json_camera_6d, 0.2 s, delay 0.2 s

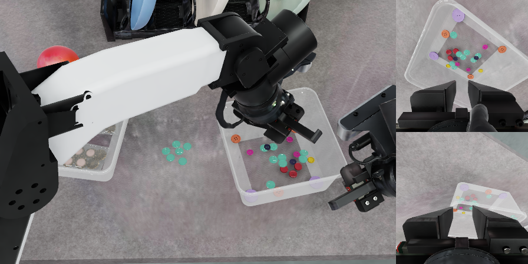R 221 65 669, -18 14 97, -88 41 -22, 29. L 119 -6 725, 35 35 87, -70 -51 49, 18. Camera 717, -3 -54 -84
{"right": {"position": [0.221, 0.065, 0.669], "rotation": [0.435, 0.899, -0.053, -0.883, 0.414, -0.221], "gripper": 0.029}, "left": {"position": [0.119, -0.006, 0.725], "rotation": [-0.619, 0.782, -0.069, -0.703, -0.513, 0.492], "gripper": 0.018}}

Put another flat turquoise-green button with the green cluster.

{"right": {"position": [0.228, 0.068, 0.666], "rotation": [0.446, 0.894, -0.040, -0.875, 0.425, -0.233], "gripper": 0.029}, "left": {"position": [0.163, 0.000, 0.760], "rotation": [-0.582, 0.803, -0.131, -0.752, -0.470, 0.462], "gripper": 0.017}}
